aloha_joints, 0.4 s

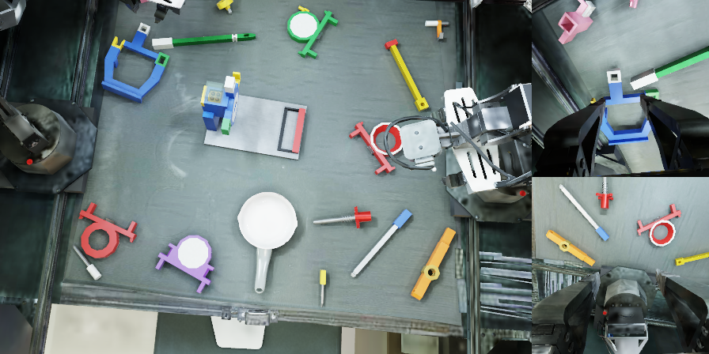R joints 11 -36 27 0 90 -1, -43 -278 268, -3 14 -99, 97 23 1, 63. L joints 49 8 17 10 69 -28, 281 275 98, 3 19 -98, -31 -93 -19, 38. Camera -272 -11 1031, 23 1 -97, 7 -100 0
[0.856, 0.143, 0.305, 0.178, 1.210, -0.481, 0.60, 0.196, -0.636, 0.469, 0.007, 1.575, -0.017, 1.00]

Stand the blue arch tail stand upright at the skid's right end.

[0.898, 0.169, 0.345, 0.189, 1.138, -0.499, 0.59, 0.196, -0.636, 0.469, 0.007, 1.575, -0.017, 1.00]
